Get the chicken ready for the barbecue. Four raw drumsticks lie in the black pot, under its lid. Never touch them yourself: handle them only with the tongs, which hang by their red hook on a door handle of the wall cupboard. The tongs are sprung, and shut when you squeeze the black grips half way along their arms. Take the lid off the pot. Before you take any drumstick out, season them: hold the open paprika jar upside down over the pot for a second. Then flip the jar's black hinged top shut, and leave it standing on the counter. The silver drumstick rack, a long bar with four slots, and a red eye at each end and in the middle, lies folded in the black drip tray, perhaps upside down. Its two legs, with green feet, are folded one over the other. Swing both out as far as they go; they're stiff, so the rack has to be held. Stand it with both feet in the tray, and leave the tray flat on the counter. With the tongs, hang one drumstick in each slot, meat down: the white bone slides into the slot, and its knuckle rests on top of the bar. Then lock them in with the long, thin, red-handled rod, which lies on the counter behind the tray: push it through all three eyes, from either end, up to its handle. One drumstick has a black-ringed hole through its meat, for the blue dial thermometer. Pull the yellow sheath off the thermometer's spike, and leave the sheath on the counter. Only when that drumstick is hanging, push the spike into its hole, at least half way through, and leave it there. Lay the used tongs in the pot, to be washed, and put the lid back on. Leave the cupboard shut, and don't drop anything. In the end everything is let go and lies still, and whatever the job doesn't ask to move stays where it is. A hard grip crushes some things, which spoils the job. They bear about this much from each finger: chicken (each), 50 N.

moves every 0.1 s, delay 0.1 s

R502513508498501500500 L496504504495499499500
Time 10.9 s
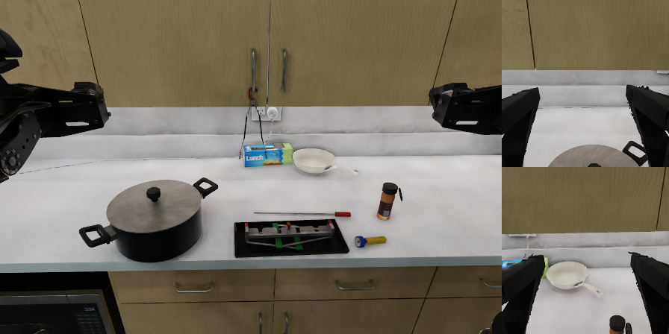C528 R583533377503496600600497497067 L433531373494493600600499506067

R504526516496501500500 L491508508490497498500
R505534520495502500500 L487507511488496497500
R507536521495502500500 L487506511488495497500
R508537520495502500500 L487506511488495498500
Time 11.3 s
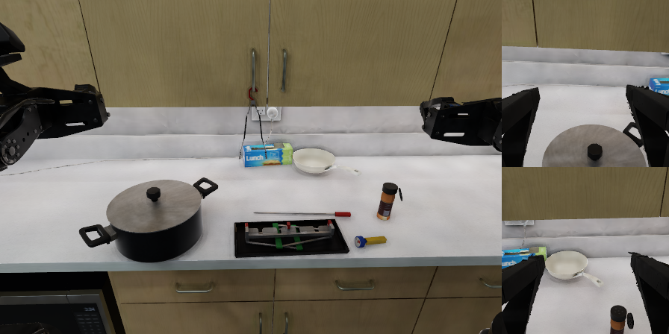C528 R584541383503501600600498497067 L431535375492505600600495509067

R509536520495503500500 L488506511488495497500
R509535519495503500500 L489506511488495497500
R509536519495502500500 L490506511488494497500
R510535519495502500500 L491505511488493497500
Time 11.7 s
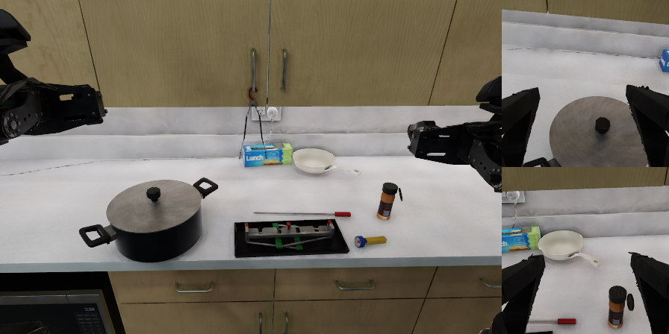C528 R585553389505508600600498496067 L428539378488520597599494514067

R511533519496503500500 L492505512489492499500
R510531520497503500500 L493505513489493502500
R510529520498502500500 L495505513489494504500
R511530520498502500500 L497506514490493502500
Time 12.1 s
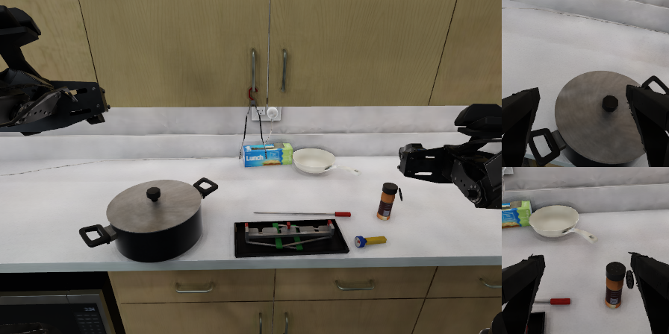C528 R587568396506516599600498494067 L425545382481537591596489524067

R511530520498502500500 L499507515491492500500
R511530520498503500500 L501506515491492500500
R511530519498502501500 L503507516491491501500
R511529519499502500500 L505508516492490501500
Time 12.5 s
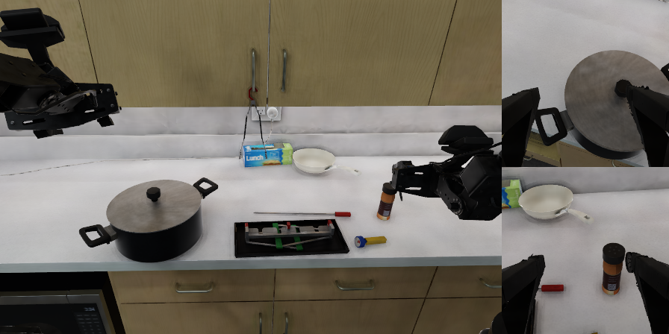C528 R589583403507522597600498493067 L424551386472552581593493537067

R512527518499502500500 L506508515494490501500
R508516513 L504502511497494501500
R508512511500502500500 L503500509498495502500
R508511510 L504500509499494501500
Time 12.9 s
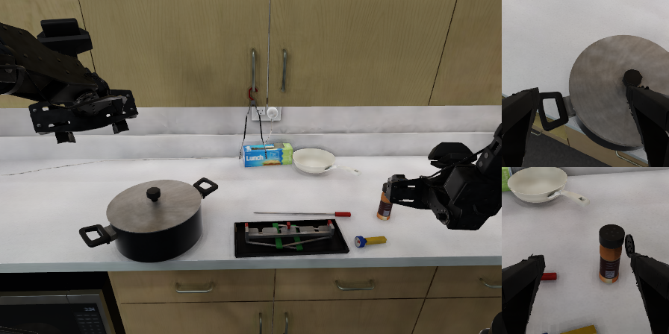C528 R591593407508526596600498492067 L426556390465559573589497546067

R508510510 L505501508499494501500
R507506509 L505498507500496501500
R507503507501502500500 L503497506500497502500
R507501506 L502495506500497501500
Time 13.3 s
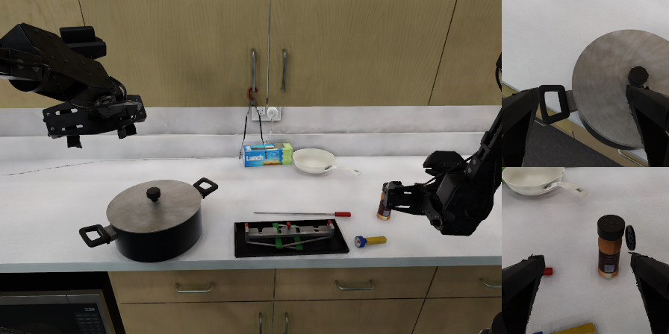C528 R592599410509527596600498491067 L427560392459562567585500552067

R507501506 L503495505
R506501506 L502494505501498500500
R507500506 L502495505501497500500
R506499505 L502494505501497501500
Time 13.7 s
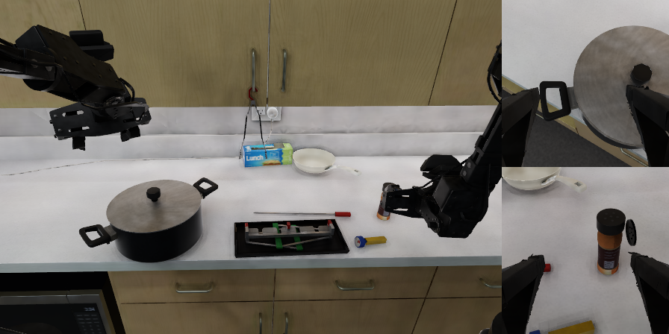C528 R592603412509528596600498491067 L428562393457563564584502555067

R506496504 L502493504
R505493503 L501491504
R505492503 L500490503503500500500
R505492503 L500490503503500500500
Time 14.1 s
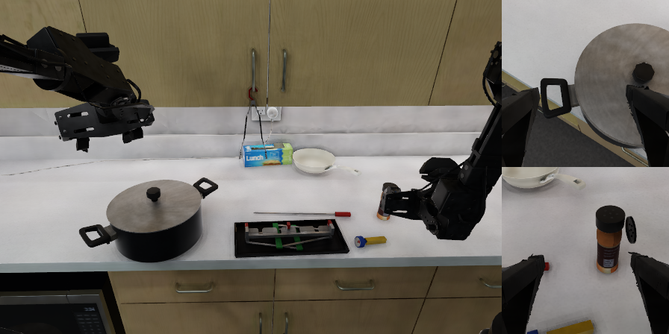C528 R592604412509528596600498491067 L429563393455564562582503557067

R505492503 L500490503503500500500
R506492502 L500490503503500500500
R504493502 L500491502
R502493502 L500493501
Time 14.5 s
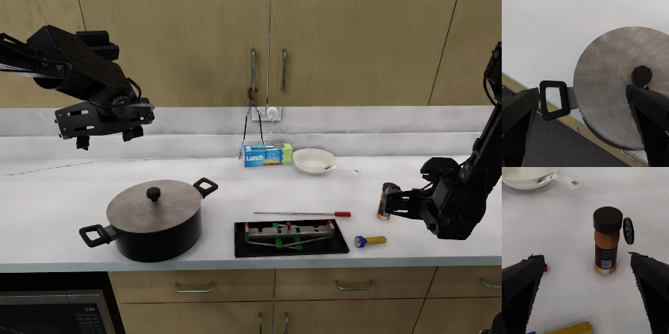C528 R593604412510528596600498490067 L429562394455564562582503557067

R501494502 L500496500
R500495501 L500498500
R501497501
hold
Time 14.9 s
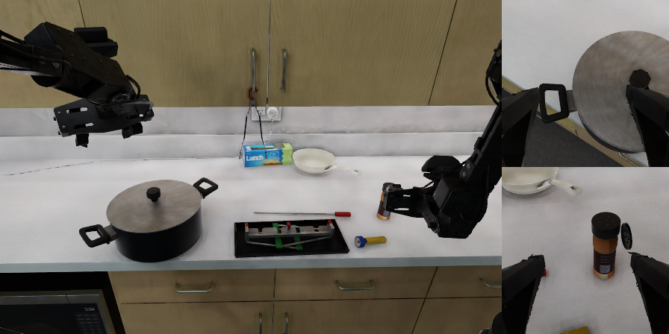C528 R593603413510526596599498490067 L429561394455563563582502557067

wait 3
R504511506499501500500 L505511510494504498500
R507523512498501500500 L509522519488508496500
R507526510497501501500 L506523518489507497500
R507529510497501501500 L504525519489506496500
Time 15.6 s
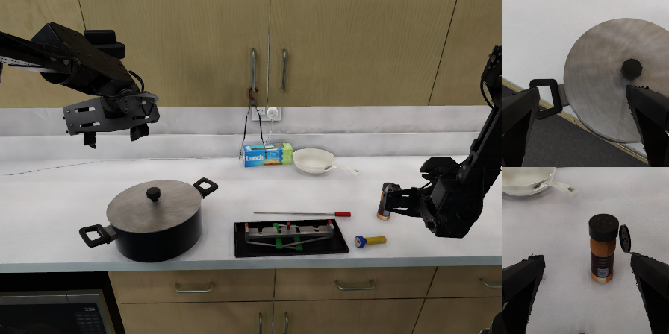C528 R595605416511526596599498489067 L431564398461568561586504551067

R507533512497501501500 L507529522487508495500
R506530510497501500500 L505526519489507495500
R506530510497501500500 L505527519489507495500
R507532511497501501500 L507530522488508494500
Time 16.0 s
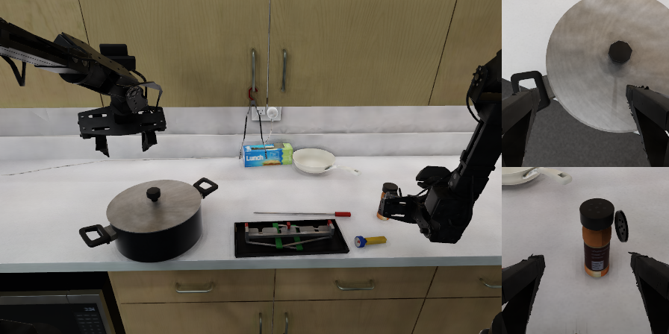C528 R597614420512528595599499488067 L434573405470578554591507540067

R506530509497501501500 L506527519489507495500
R505530509497501500500 L505527520489507494500
R504533509497500500500 L506530521488508494500
R503529507 L504526518490506494500
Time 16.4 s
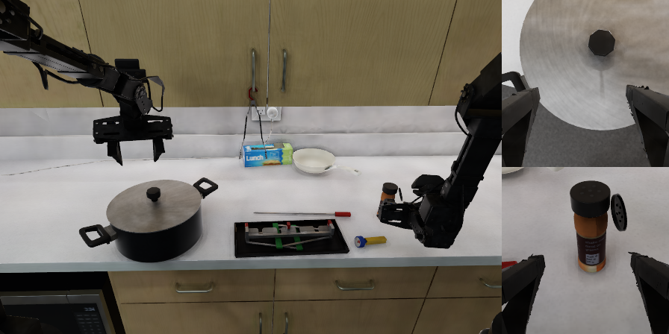C528 R599622425513529595599499486067 L437583412481587545596507528067

R503525508 L503525517491506494500
R503522509498501500500 L502524516492507495500
R501520509 L501523515493506495500
R500516506 L500515511495503496500
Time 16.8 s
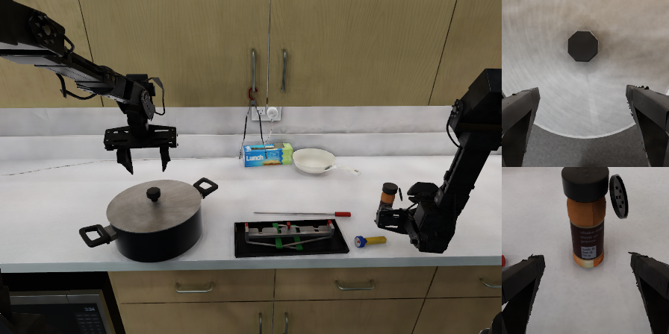C528 R601629429514530594599499486067 L439592418490593536599504517067

R499513505 L498512508497501497500
R499511505 L498511507
R499510505 L497511506
R499510504 L497508505
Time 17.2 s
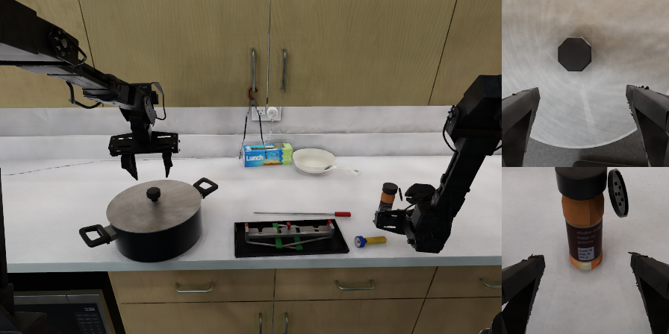C528 R602632432514530594599499485067 L440598420494594532599502514067

R498509503 L496506505
R498509502 L496506505
R498508503 L496506505
R498509502 L497505505500500499500
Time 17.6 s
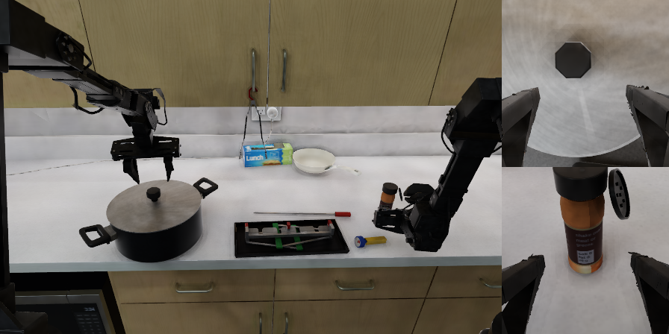C528 R602633434514530594599499485067 L440601422494595532599502514067

R498508501 L497503504
R497507500 L496501503
R498506498 L496499502
R497507498 L496498501
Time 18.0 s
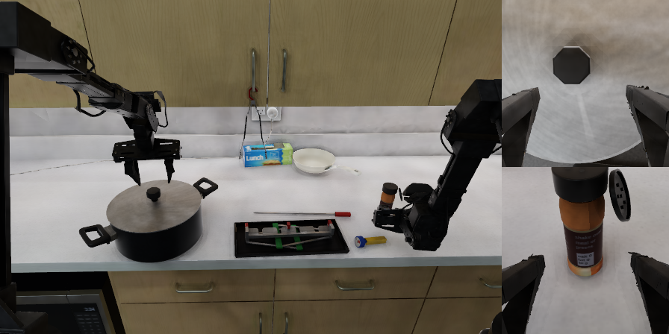C528 R602633435514530594599499485067 L440603423494595532599502513067

R497506498 L496497501
R497506498 L497497501
R497504499 L496497501
R498503499 L498498501
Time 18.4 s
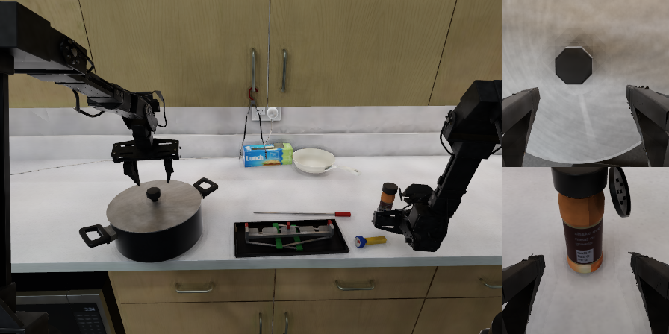C528 R602634434514531594599499485067 L439603423494595531599501513067

R497502500 L499498501
R498501499 L500498500
R498501500 L501498500
hold
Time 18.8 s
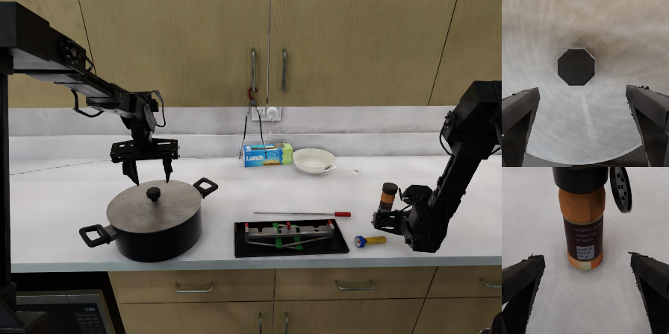C528 R602635434514531594599499485067 L439603423495595532599501514067

hold
hold
hold
hold
hold
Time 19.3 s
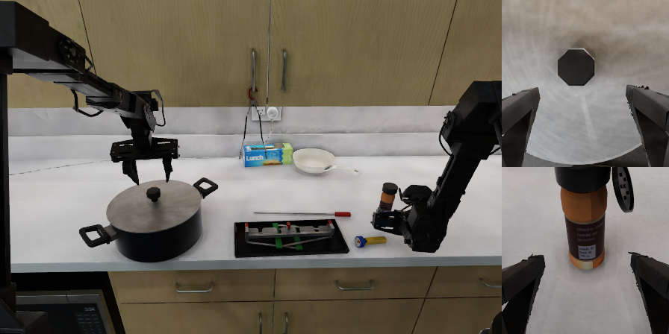C528 R602635434514532594599499485067 L439602423495595532599501514067

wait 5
R501503508 L499509502
R503505517 L497516506
R503507520 L498522507500500500492
R502506518 L497523507500500500492
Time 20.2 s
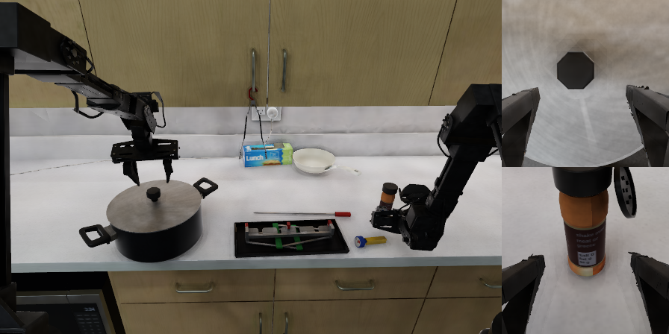C528 R602636438514531594599499485067 L439604424495594533599501513066

R501505515 L496519506500499500495
R501502510 L495514505
R501502509500500500491 L496511505
R501502508499500500491 L496511505
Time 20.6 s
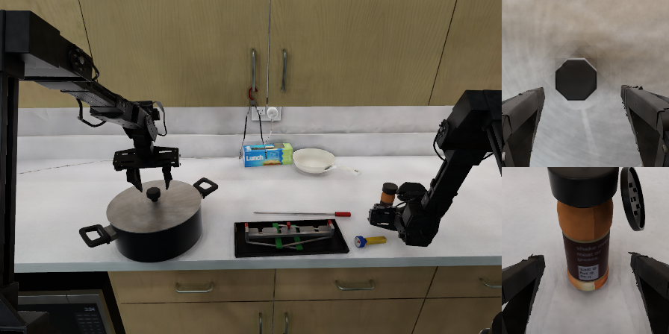C528 R602638442514532594599499486066 L438609425495594533599501513059

R501502508499500500494 L496511506
R501501509 L496512506
R502502508 L496512506
R502502508 L497511505
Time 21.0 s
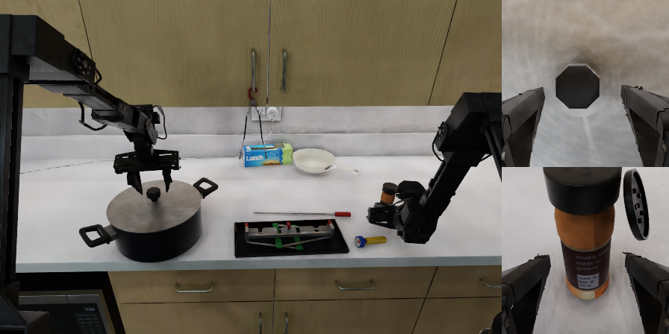C528 R603639445514532594599499486059 L438611425495594533599501514059

R500500505 L497508504
R501499503 L497506503
R501498502 L497504503
L497505503
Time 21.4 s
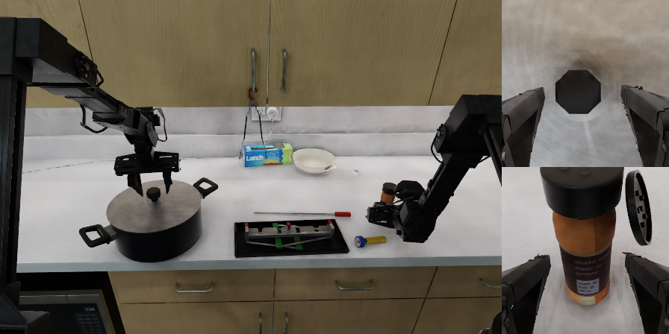C528 R603639446514532594599499486059 L438613426495594533599501514059

L498504502
L499502501
hold
hold
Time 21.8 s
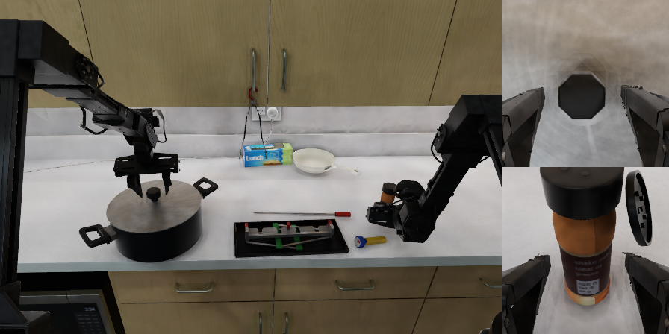C528 R603640446514533594599499486059 L437614426494594533599501514059

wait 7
R500499500500500500460 L500500500500500500460
R500499500501500500460 L500499501500500500460
R501500500500500500460 L500500500500500500460
R501499500500500500463 L501500500500500500466
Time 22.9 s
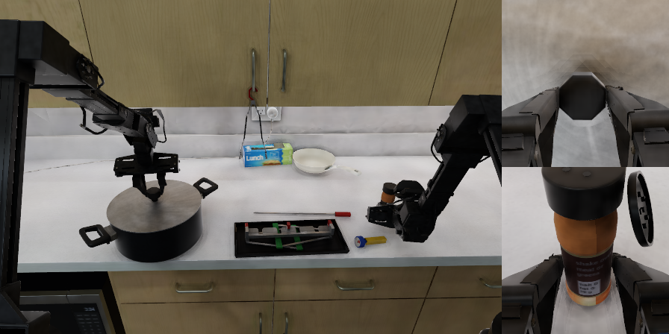C528 R603639446514532594599499486037 L437614427494594533599501514034

R500499500500500500463 L500500500500500500466
R500500500500500500463 L500500499500500500466
R497479500 L496481500
R495456501501499500490 L493461501
R482454504503497500490 L479461505
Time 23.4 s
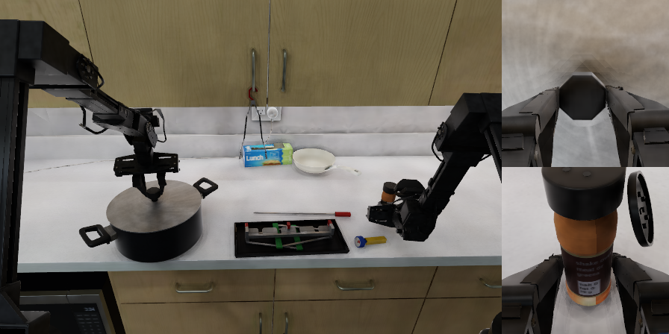C528 R603639446514533593599499485037 L437614426494595532599501514034

R469465505504495500490 L467466511
R461479503503494501490 L461476511503499499490
R457483503503493501490 L459481511503499500490
R459484503504493501490 L460486512
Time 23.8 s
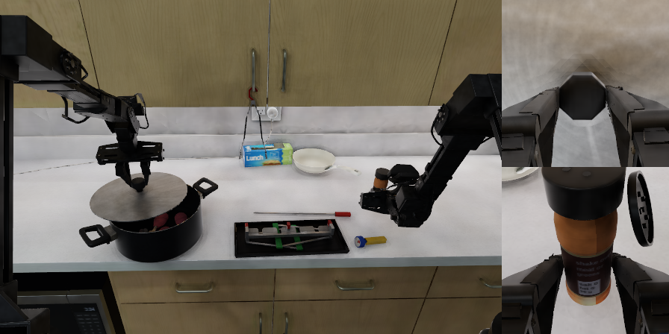C528 R593627447509530595600499491037 L426606427495595530599501513034

R458485504504493501490 L460491511
R470488502503496501490 L472496508
R470488501503496502490 L471496508
R466486501504495502490 L469496509
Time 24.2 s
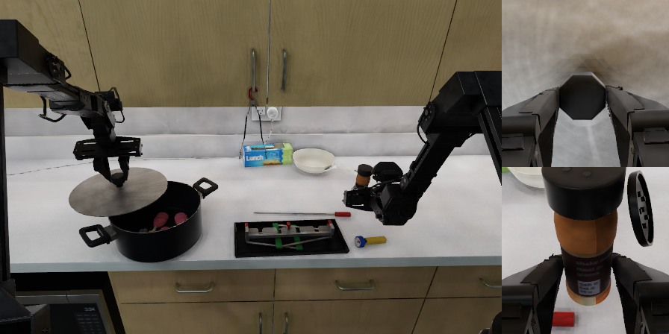C528 R581624448502527596600500498037 L413604430494595531599501514034

R460484502505493502490 L462496510
R468486501504495501490 L469495507
R468487500503495501490 L468495507
R466486501504494501490 L468494509
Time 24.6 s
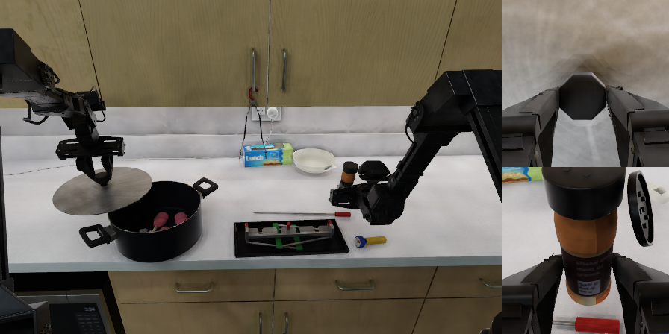C528 R569621448495524597600502505037 L402605431494595531599501514034

R460484501504493501490 L463495510
R468486501504494501490 L470494507
R468484501504495502490 L469494507
R466483501504494502490 L467493510
